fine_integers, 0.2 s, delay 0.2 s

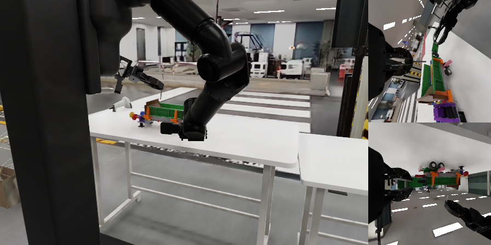R 359 -217 114, 93 36 1, 0 -3 100, 22. L 422 -21 233, 49 -74 -46, 66 66 -36, 15. Camera -728 -628 412, 89 37 -27, 39 -92 0
35855,-21740,11423,10322,14552,14977,2163,42211,-2099,23323,6073,20798,-8423,1472

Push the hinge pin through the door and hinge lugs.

35855,-21758,11431,10308,14563,14989,0,41528,-10802,22941,10534,16727,-8926,0
